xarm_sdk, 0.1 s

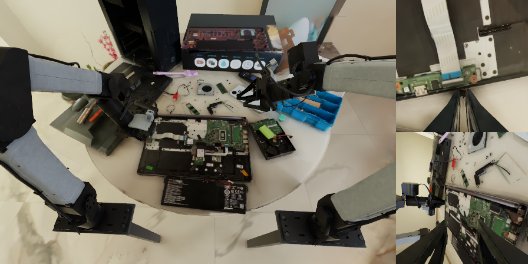R 343 -120 135, 22 80 -55, 9 -58 -81, 43. L 267 230 14, -6 -32 -95, -98 20 0, 11. Camera -77 -2 556, 57 5 -82, 5 -100 -3
right.set_servo_cartesian([343.3, -120.0, 134.7, -124.5, -11.5, -7.2])
right.set_gripper_position(369)
left.set_servo_cartesian([267.5, 230.1, 14.2, -179.9, -18.7, -101.3])
left.set_gripper_position(95)

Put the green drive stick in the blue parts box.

right.set_servo_cartesian([343.3, -119.9, 134.8, -124.5, -11.6, -7.2])
right.set_gripper_position(378)
left.set_servo_cartesian([268.6, 242.2, 30.3, -180.0, -18.2, -106.3])
left.set_gripper_position(0)
